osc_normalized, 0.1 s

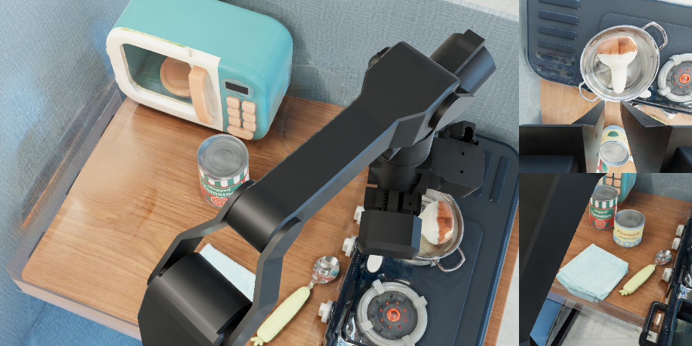R 419 -175 124, 11 -7 -99, -98 -20 -9, 17. Camera 22 -169 850, 45 18 -88, 37 -93 0

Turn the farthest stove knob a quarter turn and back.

[0.039, 0.087, -0.090, -0.142, 0.039, -0.083, 1.00]
